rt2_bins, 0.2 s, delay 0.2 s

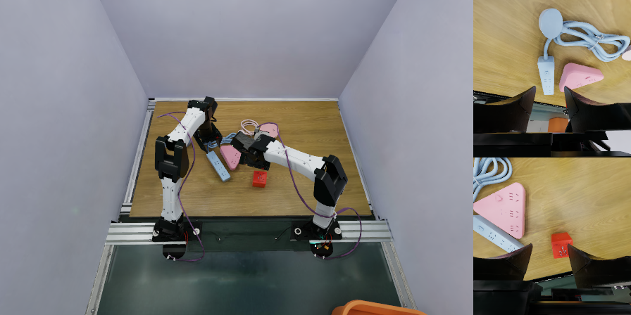R 278 -39 112, 47 -15 -87, -28 -96 1, 78. L 375 162 94, 3 -1 -100, 52 -86 3, 62. Camera -162 59 955, 49 -2 -87, -1 -100 1

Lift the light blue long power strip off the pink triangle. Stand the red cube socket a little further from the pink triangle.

0 110 121 124 127 129 133 11 125 128 115 128 129 129 68
